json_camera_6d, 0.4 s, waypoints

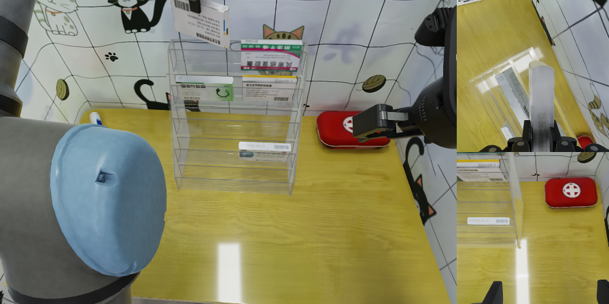R 234 -23 432, 2 15 99, 100 2 -3, 88. L -59 -294 597, 3 52 86, 49 -75 44, 19. Camera 747, -2 -62 -79
{"right": {"position": [0.234, -0.023, 0.432], "rotation": [0.027, -0.989, 0.148, 0.999, 0.024, -0.025], "gripper": 0.088}, "left": {"position": [-0.059, -0.294, 0.597], "rotation": [-0.871, -0.407, 0.274, 0.490, -0.754, 0.437], "gripper": 0.019}}

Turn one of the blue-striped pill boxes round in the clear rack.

{"right": {"position": [0.234, -0.023, 0.432], "rotation": [0.027, -0.989, 0.148, 0.999, 0.024, -0.025], "gripper": 0.088}, "left": {"position": [-0.059, -0.281, 0.586], "rotation": [-0.106, -0.856, 0.506, 0.994, -0.108, 0.025], "gripper": 0.017}}
